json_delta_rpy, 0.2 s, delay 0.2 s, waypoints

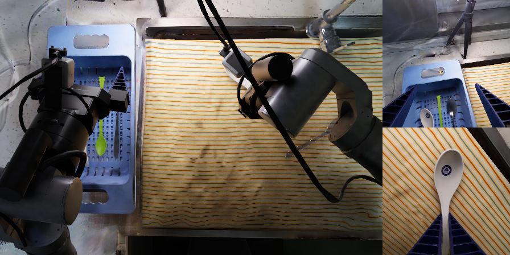R 406 -92 15, 16 18 -97, 75 -66 0, 12. L 433 221 155, 78 -11 -61, -14 -99 0, 103. Camera 296 2 870, 4 5 -100, 0 -100 -5

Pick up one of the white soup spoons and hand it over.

{"right": {"position": {"x": 0.1, "y": 0.1, "z": -0.1}, "rotation": {"roll": -0.2, "pitch": 0.0, "yaw": -0.2}, "grip": 0.00}, "left": {"grip": 0.96}}
